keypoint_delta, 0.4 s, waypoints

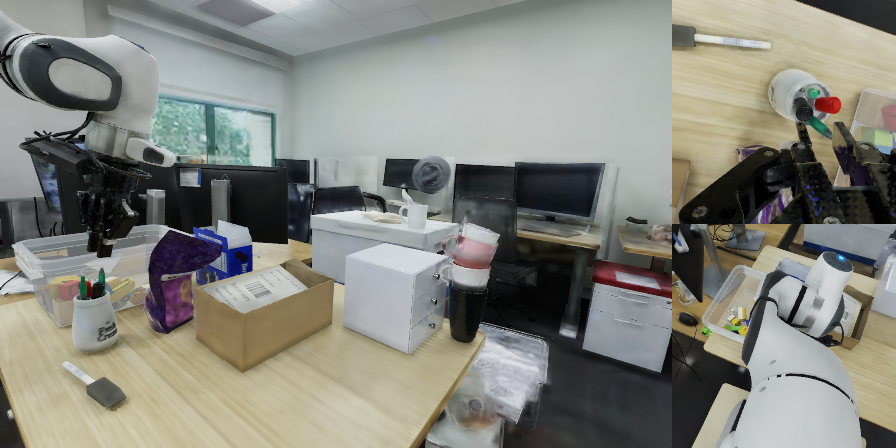R -416 165 562, -25 97 -2, -89 -22 41, 24. Camera 360, 1 19 98, 100 -3 0

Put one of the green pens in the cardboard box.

R471532454523501547515498550
